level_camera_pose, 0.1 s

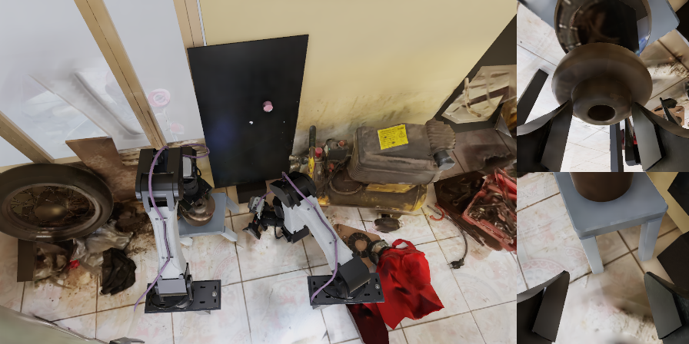R -28 1196 414, -89 38 24, 28 5 96, 87. L -207 1085 438, -7 100 5, 67 1 74, 67. Camera 1413, 1 89 46, 100 -1 0
R493799354411538524528505596087 L448771360493600505567501574067

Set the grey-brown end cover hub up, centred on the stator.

R493799353411538524528505596087 L444773364493600505567501574025
